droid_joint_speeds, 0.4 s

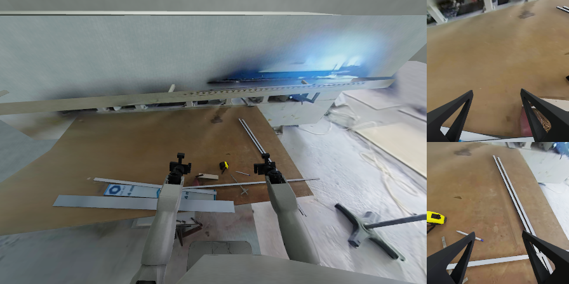R joints 6 -8 0 98 -1 -41 0, 588 -282 174, 77 -6 -64, 2 -99 12, 89. L joints -7 8 -1 -98 -1 39 0, 592 275 178, 79 7 -61, -3 -99 -15, 89. Torso joints -275. Base. Camera 159 59 912, 65 0 -76, 0 -100 0

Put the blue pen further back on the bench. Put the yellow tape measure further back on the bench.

[0.00, 0.00, 0.00, 0.00, 0.00, 0.00, 0.00, 0.01, 0.00, 0.00, 0.00, 0.00, 0.00, 0.00, 0.00, 0.01, 0.000, 0.051, 0.000, 0.000]
